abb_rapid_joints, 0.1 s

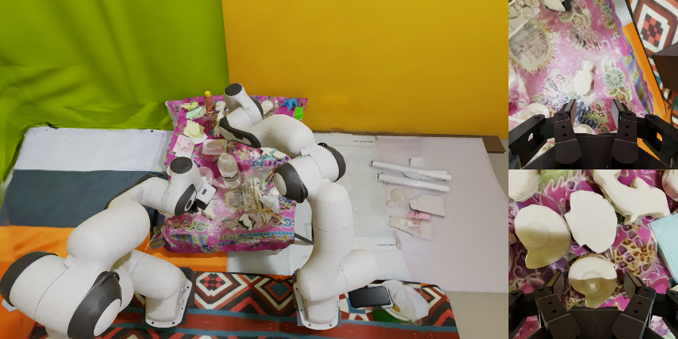R joints 17 41 12 -82 -19 123 28, 665 4 134, 9 -11 -99, -59 -80 3, 71. L joints -18 -30 -6 -169 -4 139 53, 292 181 158, 0 0 -100, -89 46 0, 44. Camera -130 -44 1231, 48 0 -88, 1 -100 0
T_ROB_R: MoveAbsJ [17.2,40.9,12.4,-82.1,-19.1,122.9,28.3], vmax, fine, tool0;
T_ROB_R: g_MoveTo 71.0;
T_ROB_L: MoveAbsJ [-17.6,-29.9,-5.6,-169.1,-4.3,139.2,53.0], vmax, fine, tool0;
T_ROB_L: g_MoveTo 43.6;

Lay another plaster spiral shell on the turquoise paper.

T_ROB_R: MoveAbsJ [17.2,41.1,12.2,-82.4,-19.3,123.7,28.5], vmax, fine, tool0;
T_ROB_R: g_MoveTo 70.9;
